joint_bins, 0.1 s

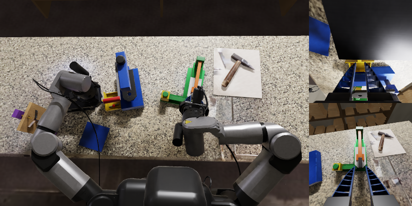R joints -111 -65 78 -132 -66 92 16, 433 -136 183, 71 -13 -69, -19 -98 -1, 32. L joints 84 146 90 -69 115 80 -25, 461 326 77, 4 -11 -99, 98 20 2, 25. Camera 147 1 1083, 28 5 -96, 2 -100 -4

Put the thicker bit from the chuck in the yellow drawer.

128 128 128 128 128 128 128 81 127 129 128 128 128 128 127 65
